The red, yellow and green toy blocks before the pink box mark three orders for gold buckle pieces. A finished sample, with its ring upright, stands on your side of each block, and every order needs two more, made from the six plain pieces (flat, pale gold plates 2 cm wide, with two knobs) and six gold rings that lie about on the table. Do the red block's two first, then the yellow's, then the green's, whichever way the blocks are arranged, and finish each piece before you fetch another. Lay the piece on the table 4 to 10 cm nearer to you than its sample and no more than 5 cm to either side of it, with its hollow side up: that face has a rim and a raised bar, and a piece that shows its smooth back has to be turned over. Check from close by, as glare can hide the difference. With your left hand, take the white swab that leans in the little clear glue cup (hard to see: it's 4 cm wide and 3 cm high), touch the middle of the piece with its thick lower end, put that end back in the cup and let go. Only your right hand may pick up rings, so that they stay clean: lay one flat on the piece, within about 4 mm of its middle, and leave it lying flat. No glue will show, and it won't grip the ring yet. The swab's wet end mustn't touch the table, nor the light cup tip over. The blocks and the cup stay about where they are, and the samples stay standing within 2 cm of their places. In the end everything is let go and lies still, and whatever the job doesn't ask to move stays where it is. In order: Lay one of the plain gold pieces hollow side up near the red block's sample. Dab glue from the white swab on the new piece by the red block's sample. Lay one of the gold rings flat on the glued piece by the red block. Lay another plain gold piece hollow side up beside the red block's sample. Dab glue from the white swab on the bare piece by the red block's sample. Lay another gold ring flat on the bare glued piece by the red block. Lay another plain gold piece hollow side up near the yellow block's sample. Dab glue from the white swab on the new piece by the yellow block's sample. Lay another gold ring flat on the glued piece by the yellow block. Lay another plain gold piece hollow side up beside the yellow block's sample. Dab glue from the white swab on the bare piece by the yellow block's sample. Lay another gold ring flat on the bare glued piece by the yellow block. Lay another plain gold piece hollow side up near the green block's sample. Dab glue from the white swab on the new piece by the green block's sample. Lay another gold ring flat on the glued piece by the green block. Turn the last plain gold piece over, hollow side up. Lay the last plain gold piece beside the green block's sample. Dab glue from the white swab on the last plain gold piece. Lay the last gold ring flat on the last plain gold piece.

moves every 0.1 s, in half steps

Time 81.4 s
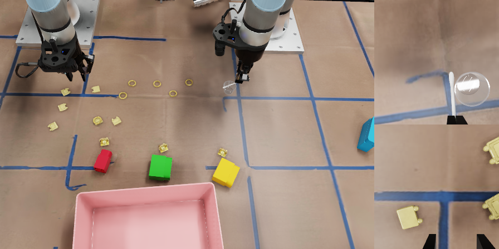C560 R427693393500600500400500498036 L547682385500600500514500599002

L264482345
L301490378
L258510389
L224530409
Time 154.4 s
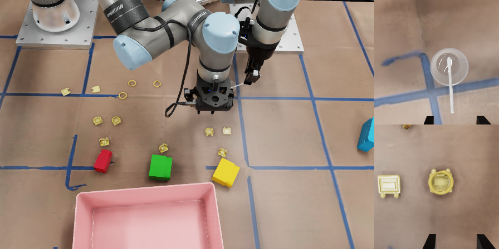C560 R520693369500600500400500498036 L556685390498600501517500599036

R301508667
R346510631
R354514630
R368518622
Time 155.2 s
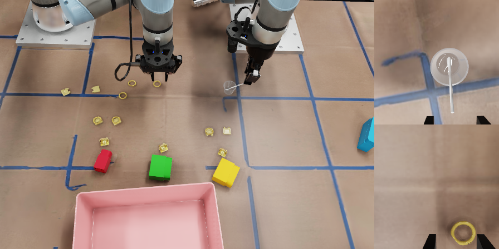C560 R488696398500600500400500498036 L556685390498600501517500599036

R478506520
R488504510
R495502505
hold
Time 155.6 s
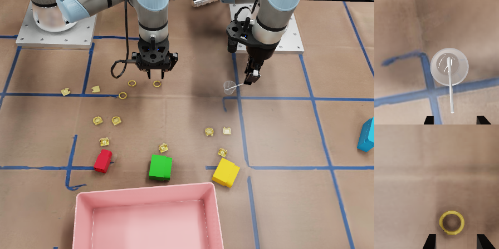C560 R485696400500600500400500498036 L556685390498600501517500599036

hold
R503500496
R503500496
R503500496
R503500496
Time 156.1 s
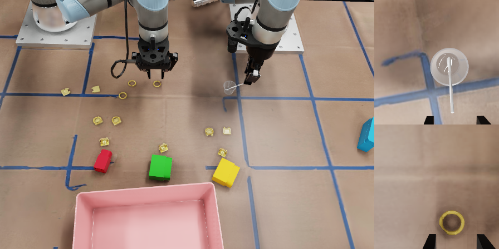C560 R486696400500600500400500498036 L556685390498600501517500599036

hold
hold
hold
hold
hold
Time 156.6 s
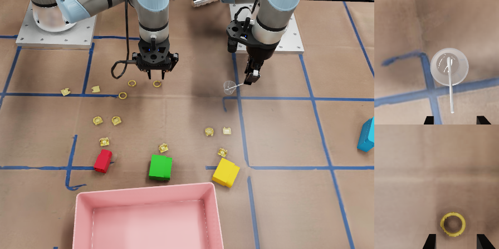C560 R486696399500600500400500498036 L556685390498600501517500599036

L496510501500500500490
L492522501498500498490
L487532502498500498490
L485538503
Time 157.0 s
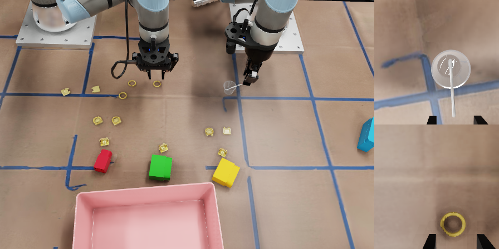C560 R486696399500600500400500498036 L555686390498600500517500599029

L483538503501500496494
L483538503
L485534503
L489524502500502498492
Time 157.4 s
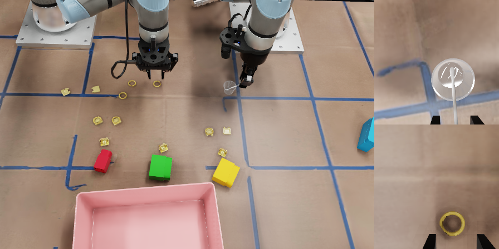C560 R486697400500600500400500498036 L553691390500600500517500599026

L493516503500502498492
L496510501500502500492
L498506502
hold
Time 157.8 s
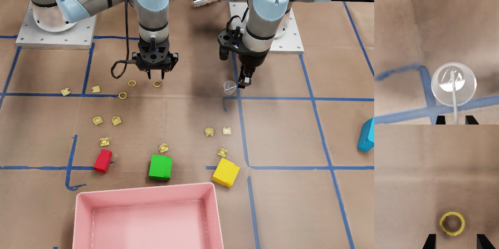C560 R486696400500600500400500498036 L552692390500600500517500598018

hold
hold
hold
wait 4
L502498500500498500482
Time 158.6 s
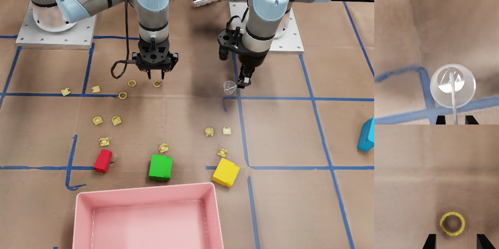C560 R486696400500600500400500498036 L552692391500600500518500598018

L502498500500498500482
L500498500500498500482
hold
L500498500498500500490
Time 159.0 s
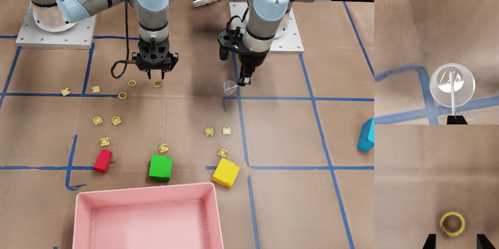C560 R486696400500600500400500498036 L552692391500600501517500599002

hold
hold
hold
hold
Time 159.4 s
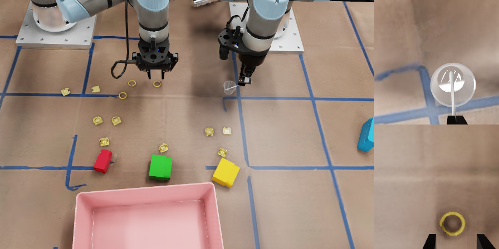C560 R486696400500600500400500498036 L552692391500600500517500599002

hold
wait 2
L500468500
L500434500
L500434498
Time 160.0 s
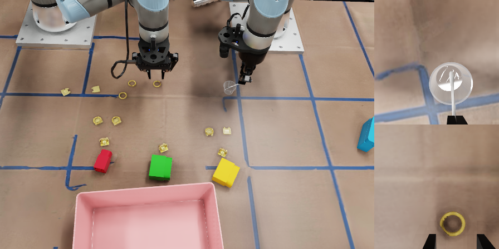C560 R486696399500600500400500498036 L552689391500600500517500598002

L500446498
L500466498
L500482498
L500490498
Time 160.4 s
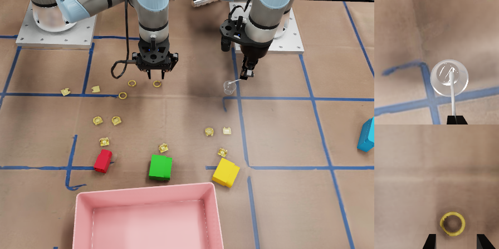C560 R486696399500600500400500498036 L552684391500600500517500598002

L500494498
hold
hold
hold
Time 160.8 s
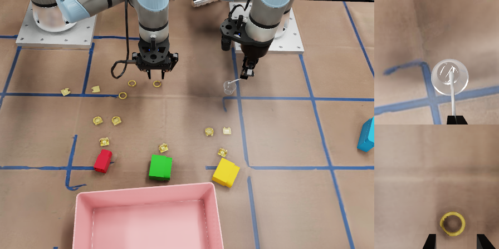C560 R486696399500600500400500498036 L552684391500600500517500598002

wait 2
L499500484
L496498442
L494502385502498500498
L490512330502496500498
L487530292
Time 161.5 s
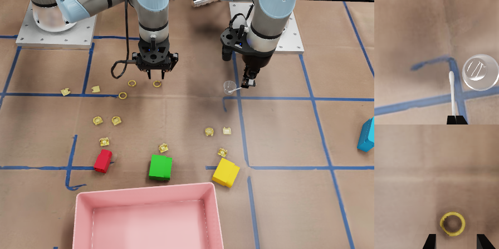C560 R486696399500600500400500498036 L552683382500600500517500599002

L484544288500494500498
L486548321
L488540376
L491528425
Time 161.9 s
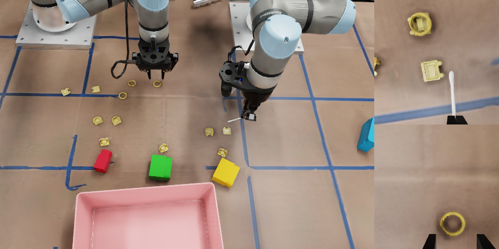C560 R486696399500600500400500498036 L550688357500600500514500599002

L495516462
L497508483
L499504494
hold
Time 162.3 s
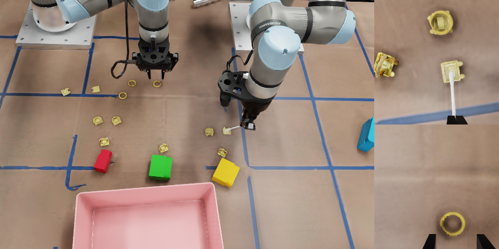C560 R486696399500600500400500498036 L550690353500600500514500599002

L501498506
L501498508
L501498508
L501498508
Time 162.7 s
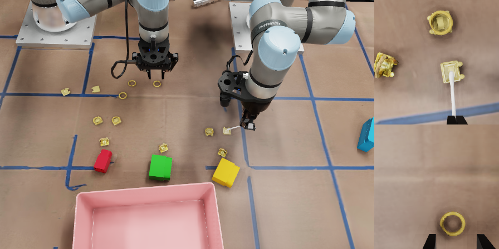C560 R486696399500600500400500498036 L550690353500600500514500599002

L501498506
hold
hold
hold
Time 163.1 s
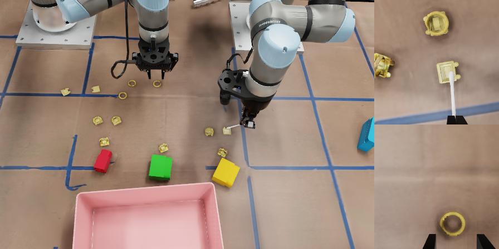C560 R486696399500600500400500498036 L550690354500600500514500599002

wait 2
L501502496
L501504496
L501506496
L499508496
L498508498
L498508498
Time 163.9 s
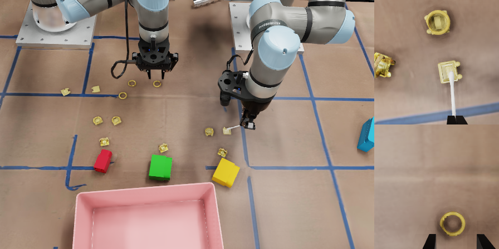C560 R486696399500600500400500498036 L550690353500600500514500599002

L500508498
L500508500
L500508500
L500508500
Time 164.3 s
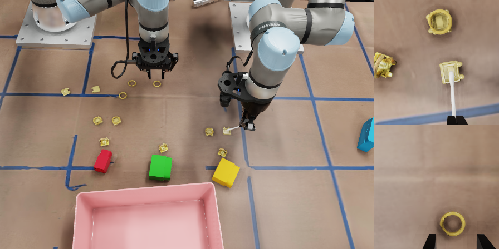C560 R486696399500600500400500498036 L550691353500600500514500599002

L500508502
L500506502
L500506502
L500506502
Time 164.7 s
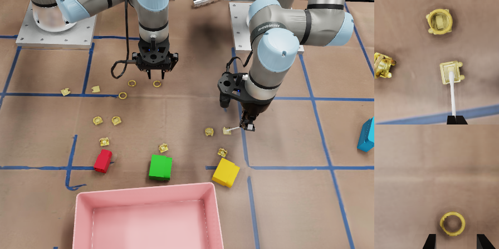C560 R486696399500600500400500498036 L550692353500600500514500599002

L500506502
L500506502
L500506502
L500500500
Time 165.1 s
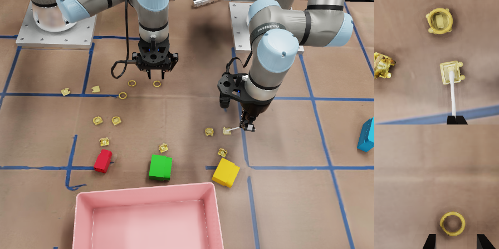C560 R486696399500600500400500498036 L550692353500600500514500599002

hold
L500498500
hold
L500466500
L500436498
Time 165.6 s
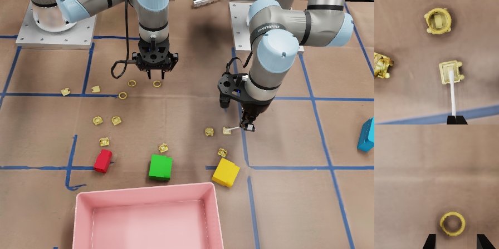C560 R486696399500600500400500498036 L550692353500600500514500599002

L500436498
L500448498
L500468498
L500482498
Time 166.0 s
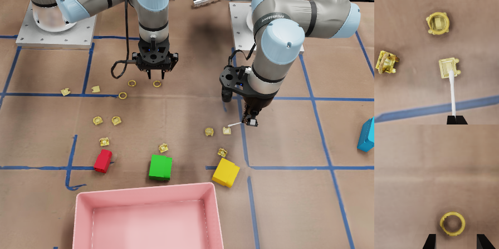C560 R486696399500600500400500498036 L550686353500600500514500599002

L500490498
L500494498
hold
hold
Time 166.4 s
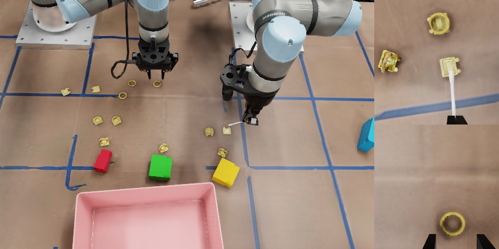C560 R486696399500600500400500498036 L550684353500600500514500599002

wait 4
L500504502
L500504502
L499504504
hold
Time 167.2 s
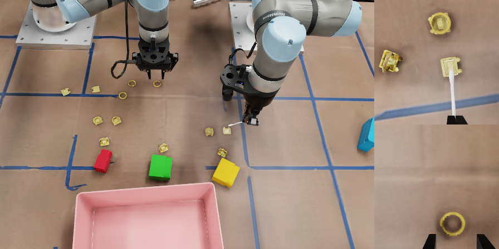C560 R486696399500600500400500498036 L550684353500600500514500599002

hold
hold
hold
L500496522498500498498
L500490577499502494498
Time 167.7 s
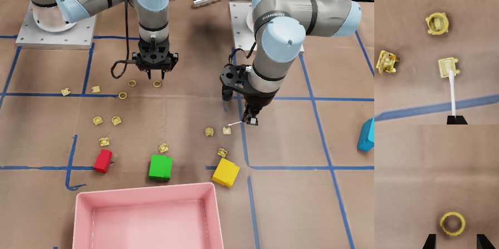C560 R486696399500600500400500498036 L550685354500600500514500599002

L505486649499504486498
L513488710497504481498
L518498735496506479498
L521506709497504481498
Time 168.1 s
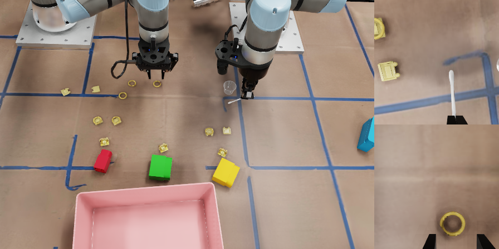C560 R486696399500600500400500498036 L551683376507600499516500599002

L516510649497504485498
L512508592497502491498
L508506548
L504502523
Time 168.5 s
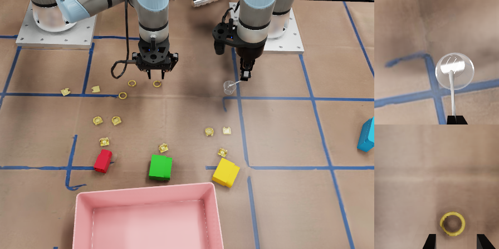C560 R486696399500600500400500498036 L553684390511599498517500599002

L502500511
hold
hold
hold
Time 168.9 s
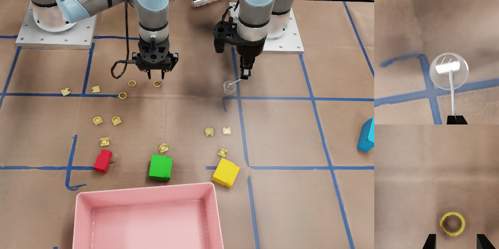C560 R486696399500600500400500498036 L553684391511599498517500599002

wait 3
R501510494 L498508498501500504498
R502520488 L498516498502500511498
R503530482 L498524498503500515498
R504536480 L498532500505500519498
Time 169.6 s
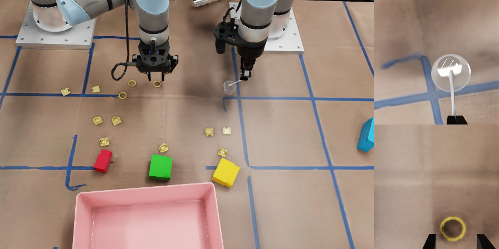C560 R486698399500600500400500498036 L553686391508600498517500599002

R505530483 L498526502503500515498
R504520487 L498530502505500517498
R503512492 L498530502505500519498
R503506494 L498534502504500521498
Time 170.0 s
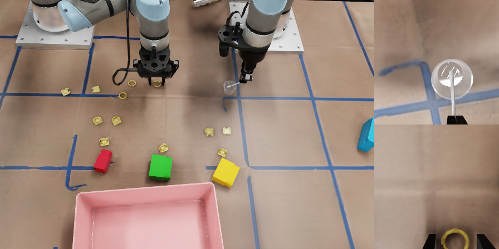C560 R486701397500600500400500498036 L553689391501600500517500599002

R501502496 L498532502504500521498
R500500498500500500494 L498524502503500517498
R500500498500500500494 L498516502502500511498
R500500500500500500494 L500510502501500506498
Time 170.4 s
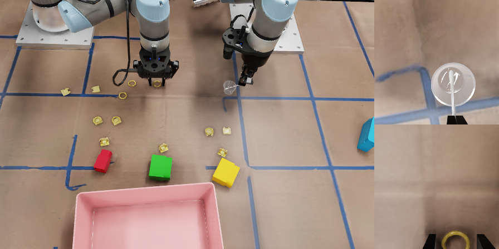C560 R486702397500600500400500498034 L552692391494600501517500599002

L500506502
L500504502
hold
hold
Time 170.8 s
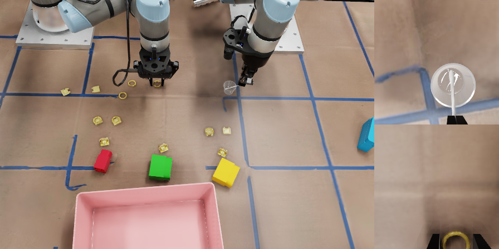C560 R486702397500600500400500498029 L552692391493600501517500599002

hold
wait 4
R500500500500500500485 L500500498500500500534
R500498500500500500485 L500500498500500500534
R500498500500500500485 L500500498500500500534
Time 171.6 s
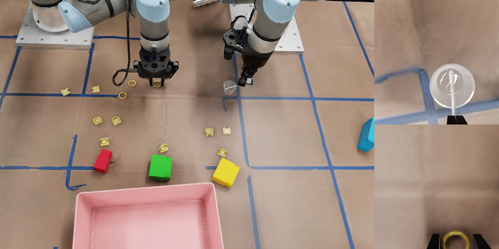C560 R486702397500600500400500498029 L552693391493600501517500599002

L500500498500500500534
R500498500500500500491 L500498498500500500526
R500500500500500500491 L500498498500500500511
R500500500500500500491
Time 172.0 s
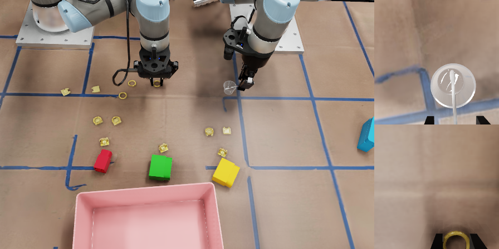C560 R486702397500600500400500498024 L552693391493600501517500599036

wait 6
R500478500 L513468498
R500456500 L523436498
R500458500 L523438496
R502464498 L519450497
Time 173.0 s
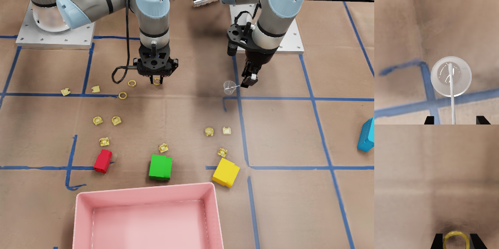C560 R486698397500600500400500498024 L554687390493600502517500599036

R502478498 L511470498
R502488498 L506484499
R500494498 L502492500
hold
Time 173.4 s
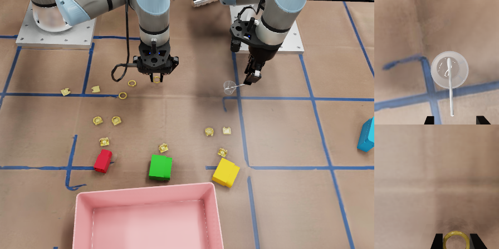C560 R486696397500600500400500498024 L555685390493600502517500599036

hold
hold
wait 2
R507500493
R527496474
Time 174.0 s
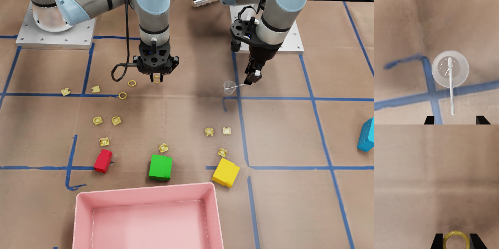C560 R486696397500600500400500498024 L555684390493600501517500599036

R558492450
R592490419
R627490393
R657490374
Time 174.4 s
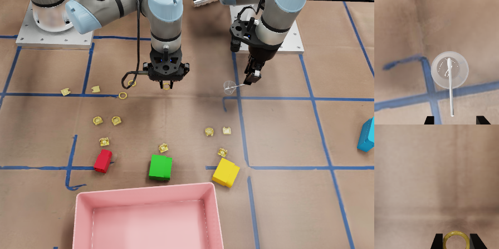C560 R496694387500600500400500498024 L555685390493600501517500599036

R679494364
R692500362
R695508369
R686514383
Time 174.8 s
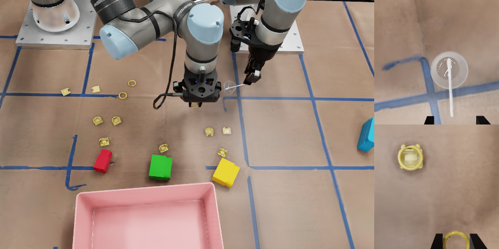C560 R518693370500600500400500498024 L555685390493600502517500599036

R668518400
R642520422
R605518446
R569514468
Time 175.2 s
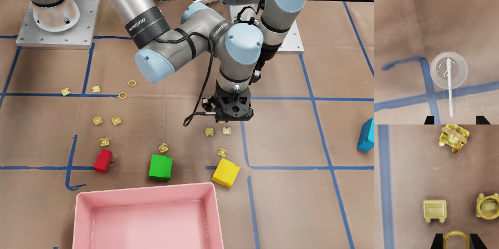C560 R536695360500600500400500498024 L555685390493600502517500599036

R540510483
R519508493
R509506497
R504506501
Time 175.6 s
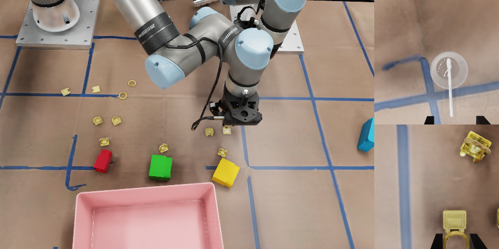C560 R540696358500600500400500498024 L555685390493600502517500599036

R500504502
R498502502
R498500502
R496500501
hold
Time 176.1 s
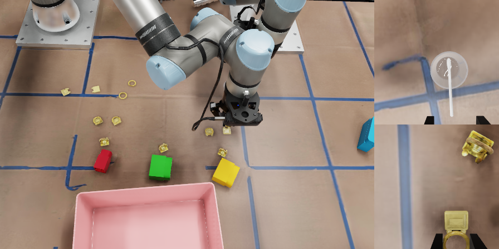C560 R540696358500600500400500498024 L555685390493600502517500599036

hold
hold
R500496498
R500496498
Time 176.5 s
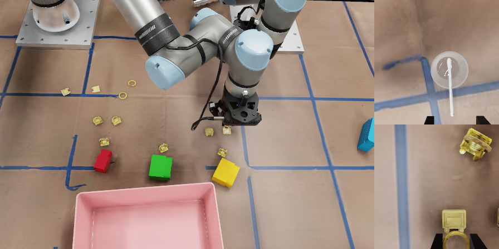C560 R540697359500600500400500498024 L555684390493600501517500599036

R502496498
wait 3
R501508492
R501516486
R499522482
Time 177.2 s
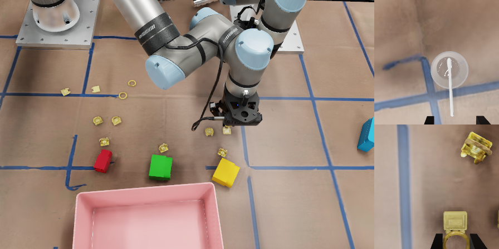C560 R540696358500600500400500498024 L555684390493600501517500599036

R500530480
R500530480
R499524486
R500518490
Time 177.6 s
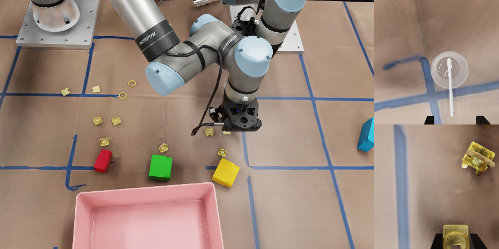C560 R540699355500600500400500498024 L555684390493600501517500599036

R499512494
R498508498
R498508500502500500514
R498506500502500500512
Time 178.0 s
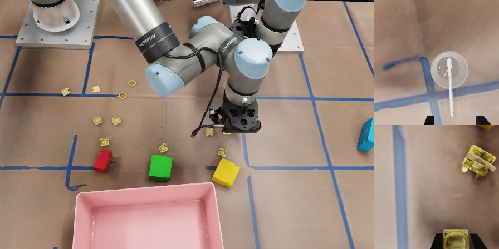C560 R540700355500600500400500498024 L555684390493600501517500599036

R500506500500500500512
R500504502500500500512
R500504502500500500508
hold
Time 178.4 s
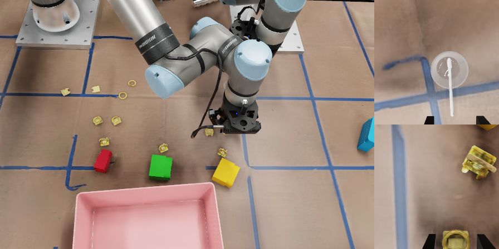C560 R540700355500600500400500498036 L555684390493600501517500599036

hold
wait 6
R500468512
R500438522
R500438522
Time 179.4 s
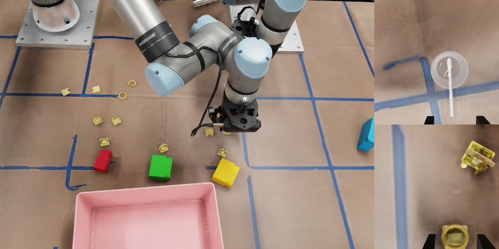C560 R540698356500600500400500498036 L555684390493600501517500599036

R499448518
R500468510
R499482506
R500490502
